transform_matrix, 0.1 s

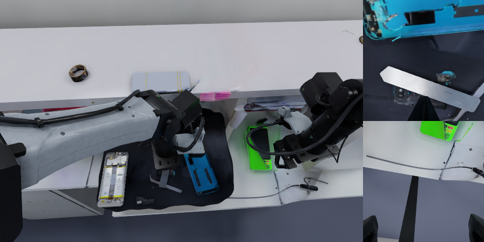R 237 -315 102, -1 0 -100, 21 -98 0, 82. L 277 8 46, 5 -6 -100, -99 -14 -4, 1. Camera 55 -1 570, 56 -6 -83, -6 -100 3
right matrix: 0.979 0.205 -0.011 0.237 0.205 -0.979 -0.001 -0.315 -0.011 -0.002 -1.000 0.102; gripper: 0.082
left matrix: 0.133 -0.990 0.047 0.277 -0.989 -0.135 -0.060 0.008 0.066 -0.039 -0.997 0.046; gripper: 0.001

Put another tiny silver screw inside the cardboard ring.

right matrix: 0.979 0.205 -0.011 0.237 0.205 -0.979 -0.001 -0.314 -0.011 -0.002 -1.000 0.102; gripper: 0.081
left matrix: 0.143 -0.988 0.054 0.278 -0.987 -0.146 -0.059 0.011 0.066 -0.045 -0.997 0.048; gripper: 0.000
